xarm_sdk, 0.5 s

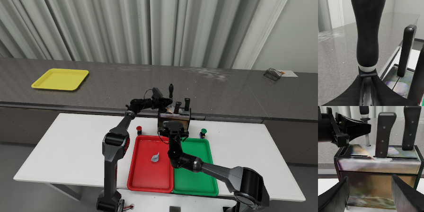R 355 18 263, 96 2 -28, 2 -100 0, 48. L 532 38 268, 49 -85 -18, -87 -49 0, 10. Camera -120 74 894, 69 3 -72, 6 -100 1
right.set_servo_cartesian([354.8, 17.7, 263.1, -179.6, -73.7, 0.7])
right.set_gripper_position(411)
left.set_servo_cartesian([531.6, 38.2, 268.0, -179.0, -79.4, -61.3])
left.set_gripper_position(82)

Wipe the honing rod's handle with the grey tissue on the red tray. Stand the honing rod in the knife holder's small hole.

right.set_servo_cartesian([354.8, 17.7, 263.1, -179.8, -73.7, 0.8])
right.set_gripper_position(409)
left.set_servo_cartesian([528.5, 33.5, 246.1, -176.7, -79.3, -66.1])
left.set_gripper_position(0)
